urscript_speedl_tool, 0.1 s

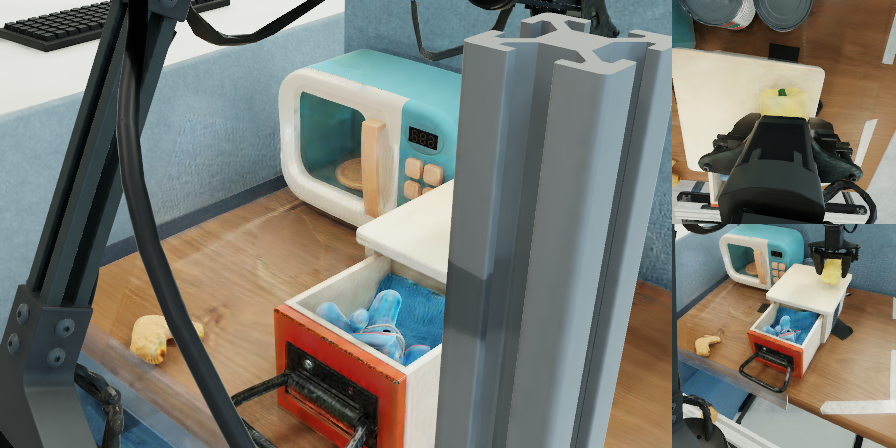R 160 274 546, 1 100 -1, 80 -2 -59, 40. Camera 403, 0 47 88, 100 0 0

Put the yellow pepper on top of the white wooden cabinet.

speedl(in_tool([-0.004, 0.002, 0.002, 0.01, -0.02, 0.00]), a=5)
rq_move(255)
